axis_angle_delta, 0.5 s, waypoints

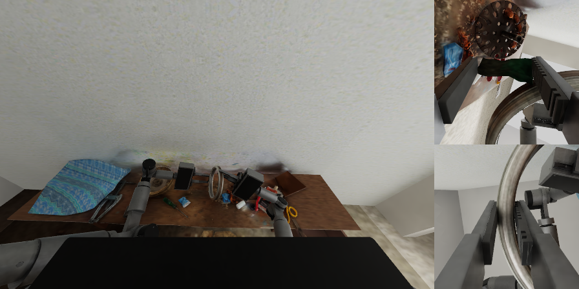R 495 -14 286, 31 90 30, -6 34 -94, 13. L 559 62 143, 13 -93 -35, 26 -31 91, 42. Base. Camera 139 1 753, 77 0 -64, 0 -100 0

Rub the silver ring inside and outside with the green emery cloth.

right position: 0.1 0.0 0.1; rotation: -0.22 -0.86 -0.46 0.4; gripper: 0.0
left position: 1.9 -0.6 1.9; rotation: 0.13 -0.92 -0.36 16.2; gripper: 3.6
base: 0.0 0.0 0.0
